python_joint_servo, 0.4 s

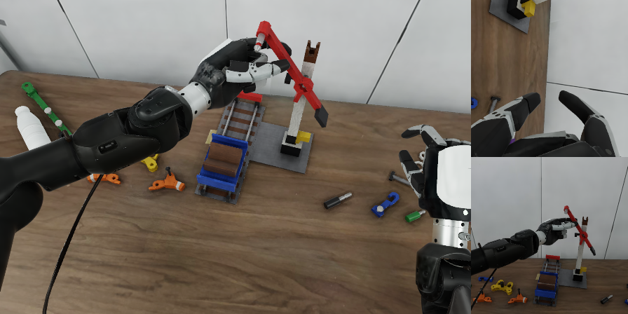R joints -13 -37 12 -7 -43 15 -12, 529 -306 190, 75 26 -60, 61 6 79, 21, tips -8 135 177, -5 176 172, -12 129 110, -34 125 105, -51 127 109. L joints -71 27 -66 14 -89 7 26, 583 -78 319, -8 -93 35, 100 -9 -1, 11, tips 50 141 167, 46 173 161, 41 132 105, 62 128 97, 78 128 96. Camera 170 -50 759, 46 6 -88, 12 -99 -1
right.servo_j([-0.220, -0.637, 0.202, -0.120, -0.748, 0.267, -0.208])
right.gripper.move(0.021)
right.move_thumb(-0.008, 0.135, 0.177)
right.move_index(-0.005, 0.176, 0.172)
right.move_middle(-0.012, 0.129, 0.110)
right.move_ring(-0.034, 0.125, 0.105)
right.move_little(-0.051, 0.127, 0.109)
left.servo_j([-1.232, 0.469, -1.157, 0.252, -1.551, 0.114, 0.457])
left.gripper.move(0.011)
left.move_thumb(0.050, 0.141, 0.167)
left.move_index(0.046, 0.173, 0.161)
left.move_middle(0.041, 0.132, 0.105)
left.move_ring(0.062, 0.128, 0.097)
left.move_little(0.078, 0.128, 0.096)

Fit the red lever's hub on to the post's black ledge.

right.gripper.move(0.025)
left.servo_j([-1.253, 0.455, -1.184, 0.310, -1.564, 0.099, 0.419])
left.gripper.move(0.000)
left.move_thumb(0.050, 0.141, 0.168)
